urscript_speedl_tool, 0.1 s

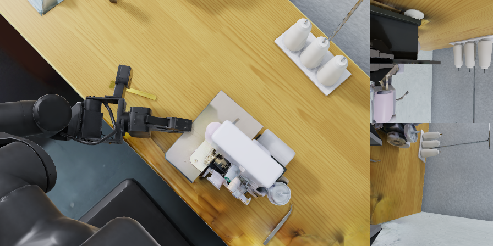R 228 884 -123, 60 28 75, 78 -2 -62, 107. L 0 951 205, 100 1 -7, 1 -100 0, 8. Camera 1053, 0 98 22, 100 0 0

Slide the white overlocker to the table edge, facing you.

speedl(in_tool([0.000, 0.000, 0.000, 0.00, 0.00, 0.00]), a=5) # right
rq_move(0) # right
speedl(in_tool([-0.006, 0.044, 0.018, -0.02, -0.05, 0.02]), a=5) # left
rq_move(255) # left
